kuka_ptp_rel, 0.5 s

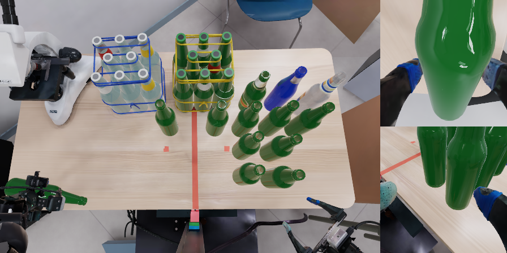R joints -33 67 -51 55 32 10 87, 86 -285 152, 70 66 -26, 69 -73 0, 92. L joints -10 -63 52 32 42 -12 -29, 146 508 35, 19 17 -97, -97 19 -15, 64. Camera 155 -4 873, 25 2 -97, -1 -100 -2

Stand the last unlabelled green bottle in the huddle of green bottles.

R: GRIP(92.8)
L: PTP_REL {A1 6.40, A2 -10.04, A3 -2.21, A4 14.40, A5 -7.18, A6 -3.69, A7 0.73}
L: GRIP(23.0)
